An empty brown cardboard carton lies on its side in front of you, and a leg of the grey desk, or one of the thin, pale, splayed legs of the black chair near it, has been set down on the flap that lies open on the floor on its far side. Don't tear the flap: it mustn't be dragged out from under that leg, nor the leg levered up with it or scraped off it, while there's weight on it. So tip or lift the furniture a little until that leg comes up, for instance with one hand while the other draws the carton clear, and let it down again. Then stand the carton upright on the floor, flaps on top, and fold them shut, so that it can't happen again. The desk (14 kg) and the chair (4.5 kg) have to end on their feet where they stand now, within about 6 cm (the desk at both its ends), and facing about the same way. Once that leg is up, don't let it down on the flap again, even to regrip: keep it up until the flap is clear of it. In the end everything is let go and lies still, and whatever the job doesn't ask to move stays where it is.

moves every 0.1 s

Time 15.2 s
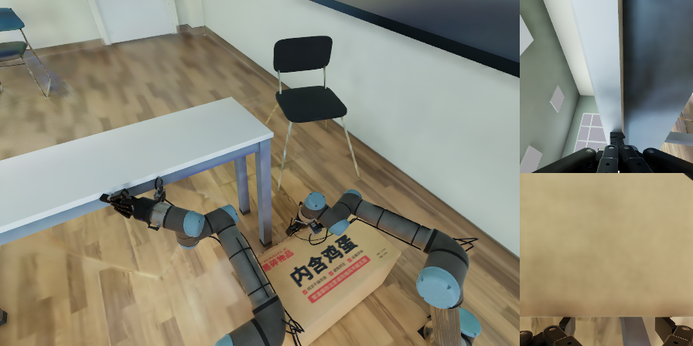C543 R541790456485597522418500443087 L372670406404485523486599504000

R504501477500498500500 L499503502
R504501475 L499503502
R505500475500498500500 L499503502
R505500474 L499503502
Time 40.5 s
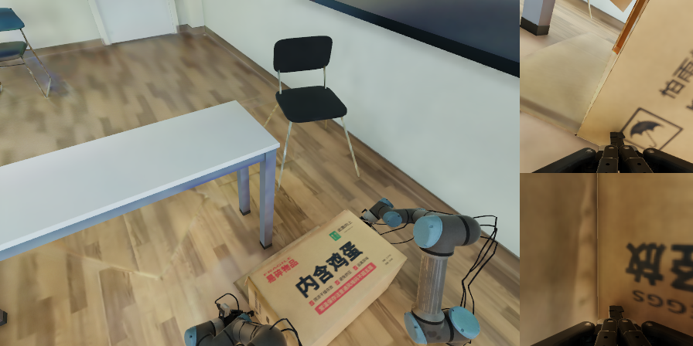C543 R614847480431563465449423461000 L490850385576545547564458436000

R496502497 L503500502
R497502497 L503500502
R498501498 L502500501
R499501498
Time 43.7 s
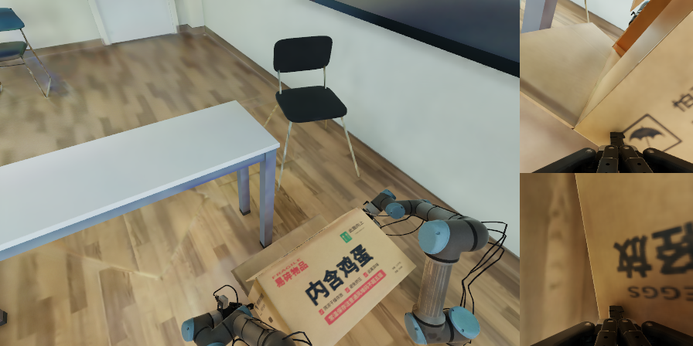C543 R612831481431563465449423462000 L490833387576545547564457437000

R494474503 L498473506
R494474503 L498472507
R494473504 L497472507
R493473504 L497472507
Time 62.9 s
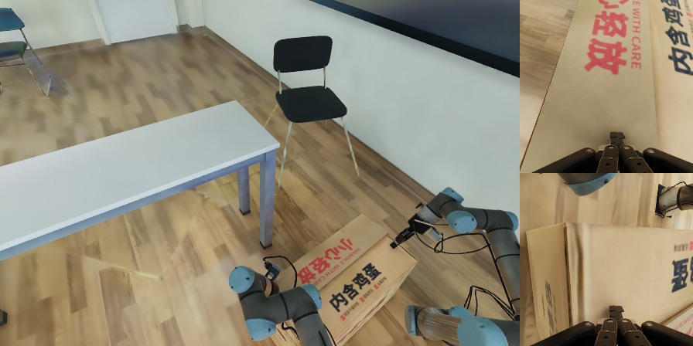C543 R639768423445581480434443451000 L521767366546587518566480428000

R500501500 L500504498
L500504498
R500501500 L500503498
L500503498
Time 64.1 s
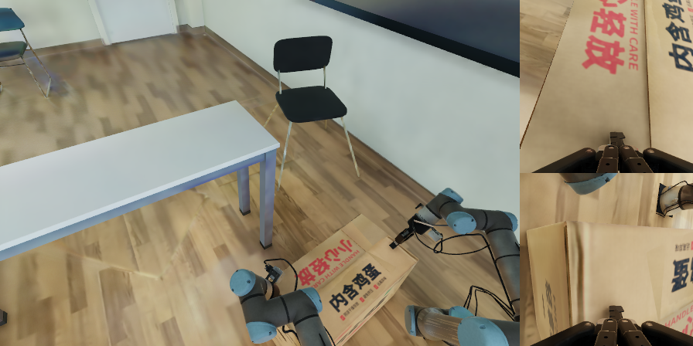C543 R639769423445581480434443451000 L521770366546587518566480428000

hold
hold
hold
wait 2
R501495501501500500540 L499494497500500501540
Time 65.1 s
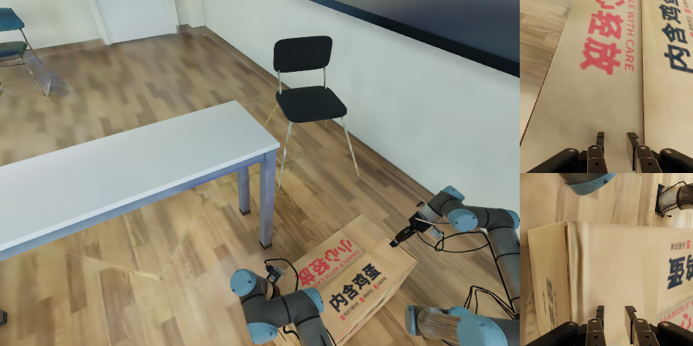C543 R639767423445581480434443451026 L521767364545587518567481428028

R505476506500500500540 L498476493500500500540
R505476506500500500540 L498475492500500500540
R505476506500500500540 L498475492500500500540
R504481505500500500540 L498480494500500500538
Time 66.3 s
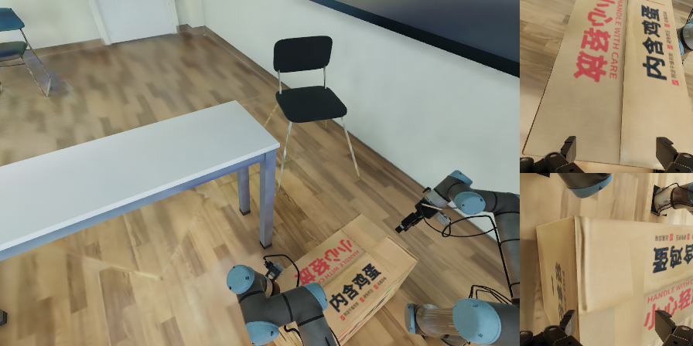C543 R643752431445581481434443451087 L520751359545588518566481428088

R506485512 L499480494
R504489508 L499485496
R502493505 L499491498
R501496502 L499495499
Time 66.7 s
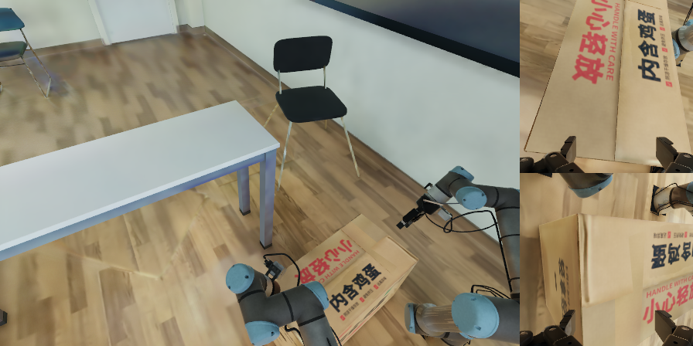C543 R645750433445581481434443451087 L520747358545588519566481428088

R501498501 L500497500
hold
hold
hold
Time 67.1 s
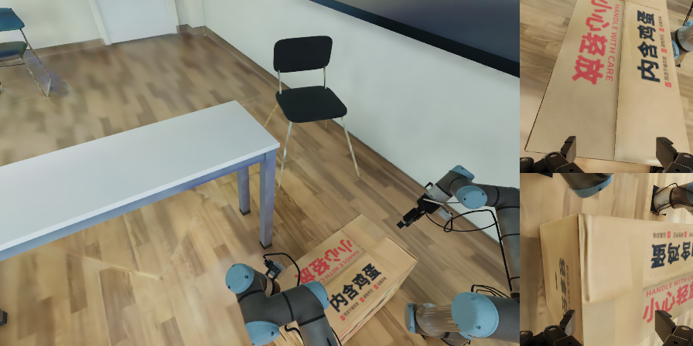C543 R645749433445581481434444451087 L520747358545587519566481428088

hold
hold
hold
hold
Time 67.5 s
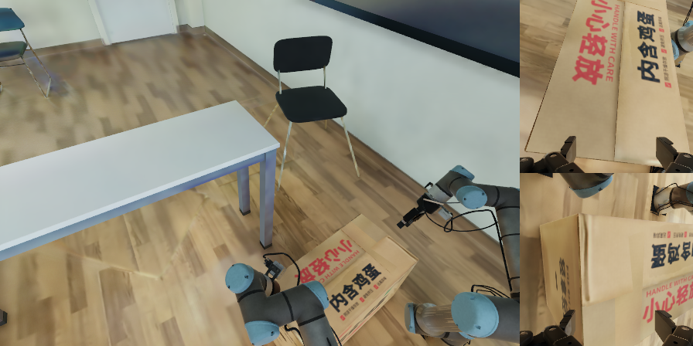C543 R645749433445581481434444451087 L520747358545587519566481428088

hold
hold
hold
hold
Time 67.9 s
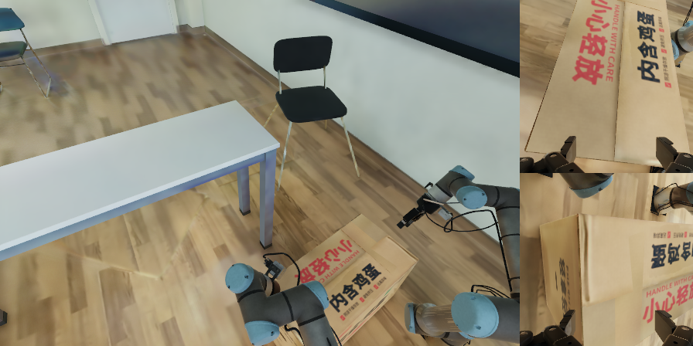C543 R645749433445581481434444451087 L520747358545587519566481428088

hold
hold
hold
hold
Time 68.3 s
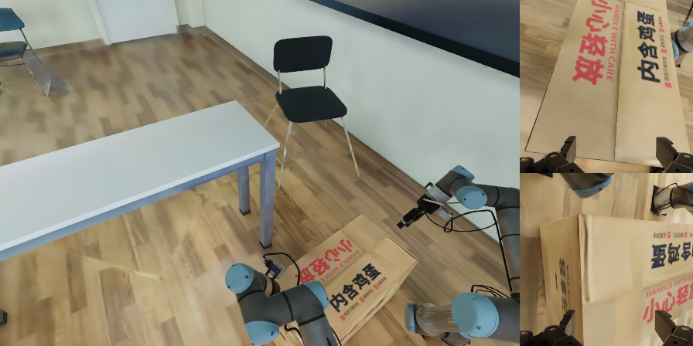C543 R645749433445581481434444451087 L520747358545587519566481428088

done
